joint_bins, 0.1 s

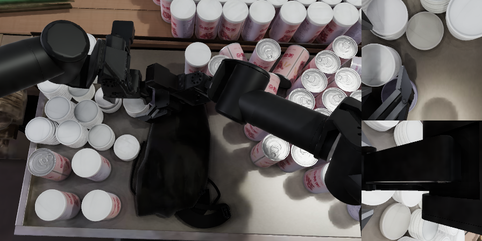R joints -60 -18 92 -67 -44 6 32, 446 123 25, -1 81 -58, 100 2 0, 76. L joints -85 38 -106 -86 155 36 63, 441 144 64, 0 0 -100, 0 -100 0, 77. Camera 164 3 794, 29 1 -96, 4 -100 0

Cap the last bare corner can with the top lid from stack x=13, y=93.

128 128 128 128 128 128 128 185 130 125 127 131 126 128 126 184
